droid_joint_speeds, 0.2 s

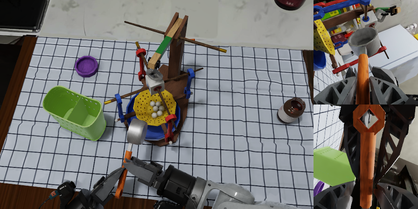R joints -68 -31 6 -123 -78 12 -20, 245 64 146, 35 94 -1, -33 14 93, 30. L joints 85 -21 -2 -115 -114 -48 -53, 221 77 137, 73 -65 21, -39 -15 91, 15. Camera 88 -12 806, 42 3 -91, 8 -100 0

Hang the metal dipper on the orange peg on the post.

[0.00, 0.00, 0.00, 0.00, 0.01, 0.00, 0.01, 0.67, 0.00, 0.00, 0.00, 0.00, 0.00, 0.00, 0.00, 1.00]
